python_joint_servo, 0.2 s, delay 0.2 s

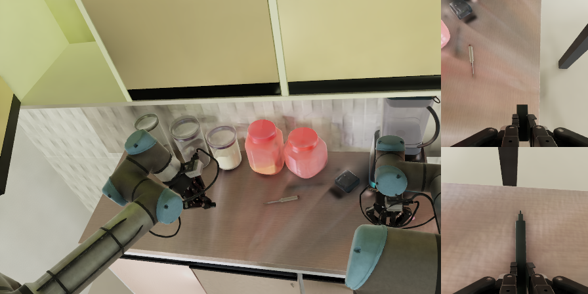R joints 85 -62 91 -98 -93 -9, 545 -314 18, -36 -2 -93, -6 100 0, 14. L joints 65 -95 105 -111 -107 -122, 471 218 237, 3 -35 -94, -100 -9 0, 14. Camera -128 -186 1160, 64 31 -71, 21 -95 -23
right.servo_j([1.476, -1.090, 1.593, -1.707, -1.627, -0.149])
right.gripper.move(0.014)
left.servo_j([1.131, -1.657, 1.835, -1.937, -1.872, -2.124])
left.gripper.move(0.014)

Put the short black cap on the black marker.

right.servo_j([1.475, -1.140, 1.572, -1.641, -1.627, -0.151])
right.gripper.move(0.000)
left.gripper.move(0.000)
